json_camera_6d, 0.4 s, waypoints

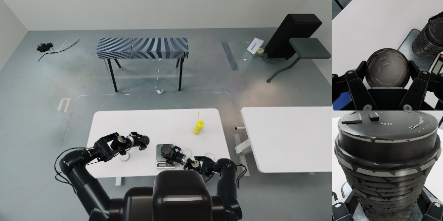R 3 333 1177, -79 -16 59, 48 -76 43, 84. L -158 214 1078, 45 10 89, 60 70 -39, 76. Camera 1252, 1 -49 -87
{"right": {"position": [0.003, 0.333, 1.177], "rotation": [-0.379, -0.630, -0.678, 0.485, -0.759, 0.435], "gripper": 0.084}, "left": {"position": [-0.158, 0.214, 1.078], "rotation": [0.662, -0.705, -0.255, 0.598, 0.702, -0.388], "gripper": 0.076}}

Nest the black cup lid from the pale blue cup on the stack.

{"right": {"position": [0.003, 0.333, 1.176], "rotation": [-0.379, -0.630, -0.678, 0.485, -0.759, 0.434], "gripper": 0.078}, "left": {"position": [-0.033, 0.252, 1.064], "rotation": [0.693, -0.664, -0.280, 0.537, 0.735, -0.414], "gripper": 0.070}}
